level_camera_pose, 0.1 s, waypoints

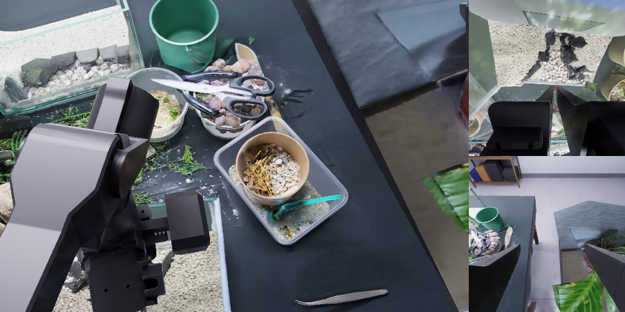R 286 437 388, -26 64 72, 94 0 34, 86. L -126 595 160, -6 100 1, -98 -6 -19, 3. Camera 718, 0 91 43, 100 0 0
R571609347474564572594500534086 L469649290494600501402494481003

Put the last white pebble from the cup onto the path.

R571609347474564573594500534086 L467652290493600500401493484001
